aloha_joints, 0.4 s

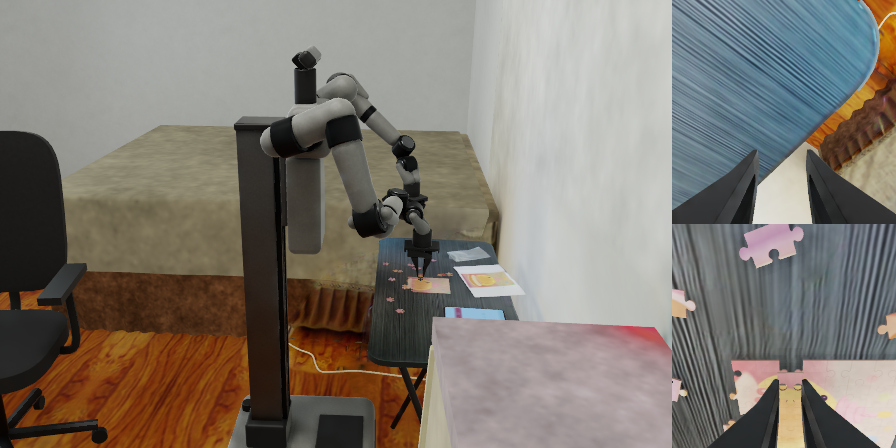R joints -21 14 -75 -103 -60 80 -80, 363 43 24, 0 0 -100, 100 -5 0, 13. L joints -34 86 -59 -110 -45 -27 -45, 346 343 82, 1 0 -100, -58 81 -1, 30. Torso joints 649. Base. Camera 216 -1732 822, -6 94 -34, 100 6 0
[-0.586, 1.500, -1.035, -1.929, -0.787, -0.474, -0.779, 0.33, -0.367, 0.241, -1.307, -1.801, -1.039, 1.403, -1.389, 0.15, 0.649, 0.000, 0.000, 0.000]

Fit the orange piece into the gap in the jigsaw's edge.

[-0.586, 1.500, -1.035, -1.929, -0.787, -0.474, -0.779, 0.33, -0.350, 0.233, -1.294, -1.781, -1.039, 1.395, -1.374, 0.11, 0.649, 0.000, 0.000, 0.000]
